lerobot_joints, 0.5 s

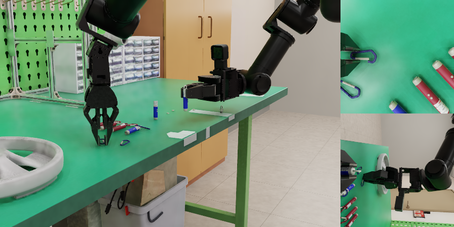R joints -48 -24 116 -59 -68 -53 24, 407 60 97, 19 98 -1, 98 -19 0, 13. L joints -72 36 -103 -61 58 59 -27, 493 337 11, 0 0 -100, -69 -73 0, 13. Camera -173 1087 297, 51 -83 -22, -85 -53 0
{"right_j1.pos": -47.7, "right_j2.pos": -24.3, "right_j3.pos": 115.7, "right_j4.pos": -58.9, "right_j5.pos": -67.8, "right_j6.pos": -53.0, "right_j7.pos": 23.9, "right_grip.pos": 12, "left_j1.pos": -71.8, "left_j2.pos": 36.3, "left_j3.pos": -103.4, "left_j4.pos": -61.5, "left_j5.pos": 57.9, "left_j6.pos": 59.0, "left_j7.pos": -27.0, "left_grip.pos": 12}

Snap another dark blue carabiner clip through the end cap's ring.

{"right_j1.pos": -47.7, "right_j2.pos": -24.3, "right_j3.pos": 115.7, "right_j4.pos": -58.9, "right_j5.pos": -67.8, "right_j6.pos": -53.0, "right_j7.pos": 23.9, "right_grip.pos": 0, "left_j1.pos": -74.0, "left_j2.pos": 42.2, "left_j3.pos": -97.8, "left_j4.pos": -72.4, "left_j5.pos": 68.7, "left_j6.pos": 69.1, "left_j7.pos": -14.7, "left_grip.pos": 0}
